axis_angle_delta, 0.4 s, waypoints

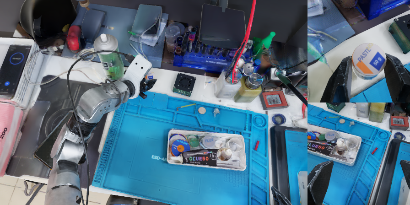R 162 -281 176, 75 30 -59, 37 -93 -1, 82. L 421 67 53, 71 -42 -57, -50 -86 0, 33. Camera 110 -2 620, 38 7 -92, 17 -98 0

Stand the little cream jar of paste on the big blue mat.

right position: 0.0 0.0 0.0
left position: -9.1 2.8 0.2; rotation: -0.01 -0.01 -1.00 12.1; gripper: 2.4
